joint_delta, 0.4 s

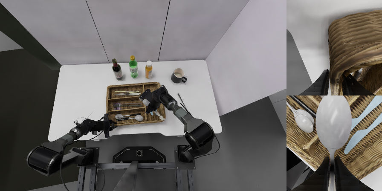R joints 33 101 -72 7 66 -18, 265 -106 141, -6 13 -99, 73 -67 -14, 6. L joints -21 81 -19 -68 28 -52, 175 140 68, 15 -52 -84, 99 7 13, 17. Camera 29 -39 1012, 35 -1 -94, -2 -100 1

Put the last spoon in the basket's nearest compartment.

R589559428512495386494 L500500500500500500491
